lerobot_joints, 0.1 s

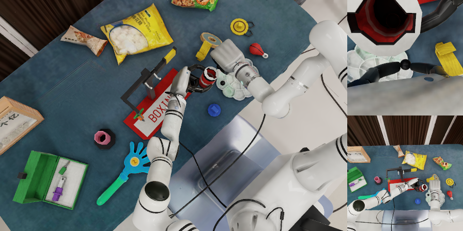R joints 54 -92 17 -110 -7 95 -71, 404 -223 82, 5 5 -100, 99 -12 4, 15, tips 2 103 114, -13 119 145, -18 69 92, -34 75 80, -51 77 69. L joints -76 -110 -12 -49 86 30 -66, 393 -147 119, -52 -83 -20, 86 -50 -13, 50, tips 0 92 125, 16 136 147, 20 69 88, 37 74 78, 53 77 69. Camera 256 158 1052, 13 -14 -98, -69 -73 1
{"right_j1.pos": 53.6, "right_j2.pos": -92.5, "right_j3.pos": 17.3, "right_j4.pos": -109.7, "right_j5.pos": -7.3, "right_j6.pos": 95.3, "right_j7.pos": -70.7, "right_grip.pos": 15, "right_thumb_x.pos": 2.3, "right_thumb_y.pos": 102.7, "right_thumb_z.pos": 114.0, "right_index_x.pos": -12.6, "right_index_y.pos": 118.6, "right_index_z.pos": 145.1, "right_middle_x.pos": -17.9, "right_middle_y.pos": 69.4, "right_middle_z.pos": 92.4, "right_ring_x.pos": -34.3, "right_ring_y.pos": 74.7, "right_ring_z.pos": 80.4, "right_little_x.pos": -50.5, "right_little_y.pos": 76.9, "right_little_z.pos": 69.1, "left_j1.pos": -76.1, "left_j2.pos": -110.2, "left_j3.pos": -12.0, "left_j4.pos": -49.5, "left_j5.pos": 86.0, "left_j6.pos": 29.9, "left_j7.pos": -66.0, "left_grip.pos": 48, "left_thumb_x.pos": -0.1, "left_thumb_y.pos": 92.0, "left_thumb_z.pos": 125.2, "left_index_x.pos": 16.3, "left_index_y.pos": 136.1, "left_index_z.pos": 147.2, "left_middle_x.pos": 20.5, "left_middle_y.pos": 68.7, "left_middle_z.pos": 87.6, "left_ring_x.pos": 37.1, "left_ring_y.pos": 74.0, "left_ring_z.pos": 77.9, "left_little_x.pos": 53.1, "left_little_y.pos": 77.5, "left_little_z.pos": 69.2}

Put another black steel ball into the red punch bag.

{"right_j1.pos": 52.7, "right_j2.pos": -83.7, "right_j3.pos": 14.6, "right_j4.pos": -115.9, "right_j5.pos": -13.0, "right_j6.pos": 87.8, "right_j7.pos": -69.7, "right_grip.pos": 0, "right_thumb_x.pos": 2.3, "right_thumb_y.pos": 102.6, "right_thumb_z.pos": 114.1, "right_index_x.pos": -12.6, "right_index_y.pos": 118.6, "right_index_z.pos": 145.1, "right_middle_x.pos": -17.9, "right_middle_y.pos": 69.4, "right_middle_z.pos": 92.3, "right_ring_x.pos": -34.3, "right_ring_y.pos": 74.7, "right_ring_z.pos": 80.4, "right_little_x.pos": -50.5, "right_little_y.pos": 76.9, "right_little_z.pos": 69.1, "left_j1.pos": -76.1, "left_j2.pos": -110.2, "left_j3.pos": -12.0, "left_j4.pos": -49.5, "left_j5.pos": 86.0, "left_j6.pos": 29.9, "left_j7.pos": -66.0, "left_grip.pos": 0, "left_thumb_x.pos": 0.0, "left_thumb_y.pos": 91.3, "left_thumb_z.pos": 126.0, "left_index_x.pos": 16.3, "left_index_y.pos": 135.8, "left_index_z.pos": 147.2, "left_middle_x.pos": 20.5, "left_middle_y.pos": 68.7, "left_middle_z.pos": 87.6, "left_ring_x.pos": 37.1, "left_ring_y.pos": 74.0, "left_ring_z.pos": 77.9, "left_little_x.pos": 53.1, "left_little_y.pos": 77.5, "left_little_z.pos": 69.2}
